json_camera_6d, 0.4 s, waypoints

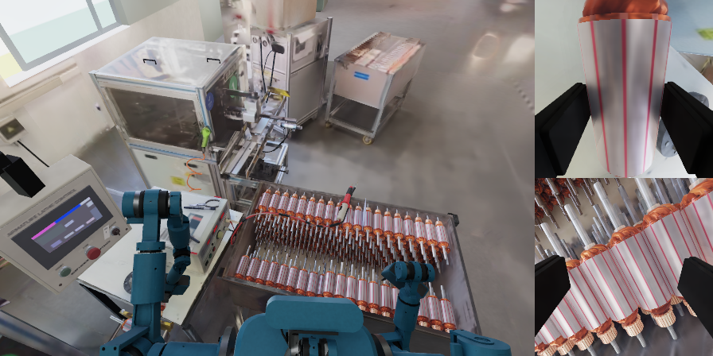R 518 445 1134, 3 48 88, 71 61 -35, 72. L -444 496 1155, -47 66 59, -87 -25 -43, 47. Camera 1202, -2 -70 -71
{"right": {"position": [0.518, 0.445, 1.134], "rotation": [0.702, -0.633, 0.327, 0.712, 0.606, -0.354], "gripper": 0.072}, "left": {"position": [-0.444, 0.496, 1.155], "rotation": [0.137, 0.712, -0.689, -0.869, -0.247, -0.428], "gripper": 0.047}}

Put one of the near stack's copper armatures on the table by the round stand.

{"right": {"position": [0.519, 0.445, 1.134], "rotation": [0.701, -0.634, 0.327, 0.712, 0.606, -0.354], "gripper": 0.072}, "left": {"position": [-0.444, 0.500, 1.157], "rotation": [0.135, 0.713, -0.688, -0.869, -0.249, -0.428], "gripper": 0.002}}
